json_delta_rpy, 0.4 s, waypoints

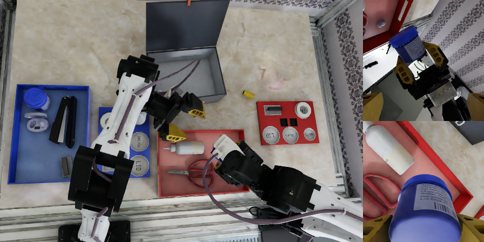R 201 -71 147, 43 9 -90, 68 -69 26, 55. L 281 42 204, -41 -86 -30, 50 -49 72, 76. Camera 153 202 860, 20 -19 -96, -5 -98 19

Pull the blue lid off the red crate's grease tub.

{"right": {"position": {"x": 9.6, "y": 24.3, "z": 37.5}, "rotation": {"roll": 10.0, "pitch": -17.3, "yaw": -3.6}, "grip": 0.16}, "left": {"position": {"x": 0.8, "y": -19.6, "z": -24.7}, "rotation": {"roll": -0.3, "pitch": 3.2, "yaw": -2.3}, "grip": 0.83}}
